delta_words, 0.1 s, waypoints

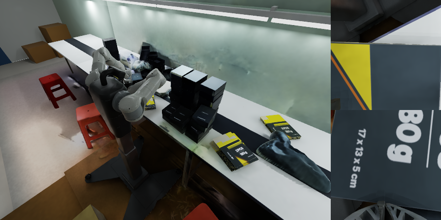R -306 934 1051, -15 94 30, 88 0 47, 0. L -365 923 1208, 12 93 -36, -31 38 87, 79. Camera 974, -1 67 74, 100 1 0

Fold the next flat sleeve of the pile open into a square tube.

R left 2 down 2 near 1 tipaway 0 open 1 L down 2 tipnear 1 open 1
